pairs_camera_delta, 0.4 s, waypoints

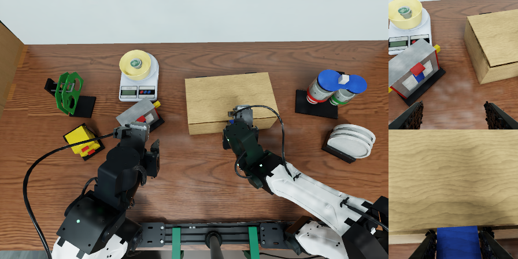R 130 -19 733, -5 -55 83, 100 -7 1, 30. L -122 30 589, 14 -56 82, 99 14 -8, 47. Camera 799, -3 -35 -94

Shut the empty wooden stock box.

R: position x=+0 y=+14 z=+17 rotation rx=+0.6 ry=+0.7 rz=-0.8 grip=-2 | L: position x=+0 y=+0 z=+0 rotation rx=-0.1 ry=-0.2 rz=-0.1 grip=-1
